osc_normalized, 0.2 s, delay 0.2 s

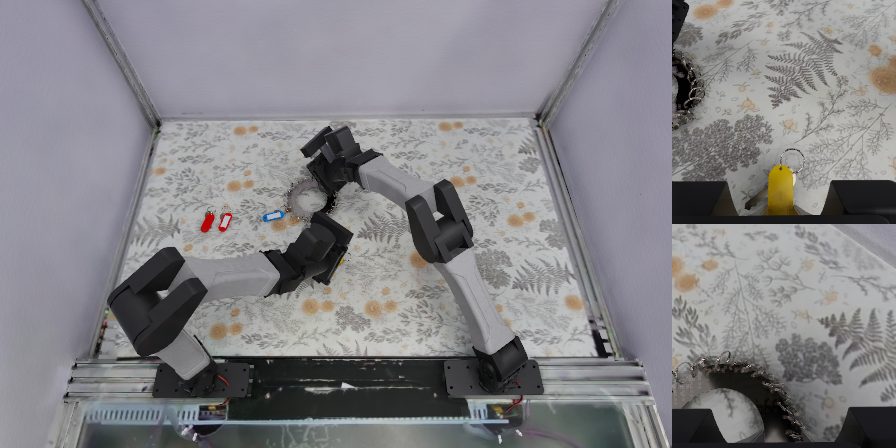R 504 46 13, 44 53 -73, 77 -64 -1, 29. L 253 36 36, 55 -44 -71, -63 -78 0, 19. Camera -171 6 974, 50 1 -87, -1 -100 -2

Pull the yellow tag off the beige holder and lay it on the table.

[-0.001, 0.000, -0.004, 0.000, 0.000, 0.000, 1.00, 0.016, -0.014, -0.029, 0.000, 0.000, 0.000, 1.00]
